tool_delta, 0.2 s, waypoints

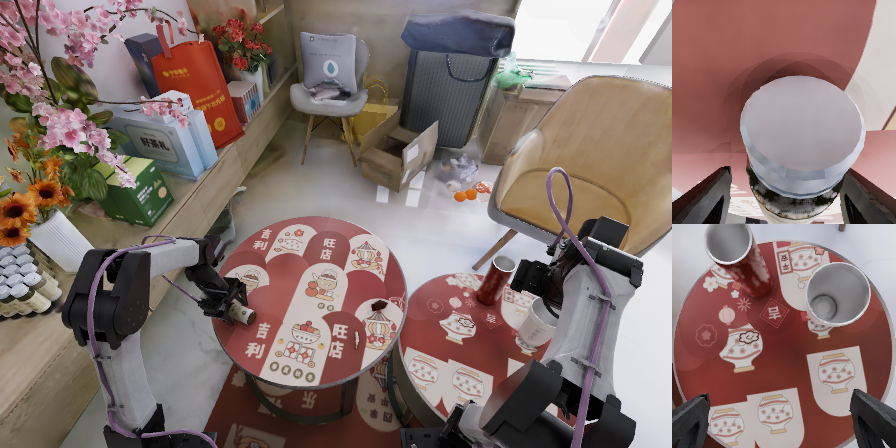R 439 571 341, 23 91 35, 84 0 -55, 80. L -269 787 408, 38 91 -18, 38 2 93, 58. Camera 813, 1 72 69, 100 -1 0

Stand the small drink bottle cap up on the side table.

R500500500500500500499 L501505502499500500494
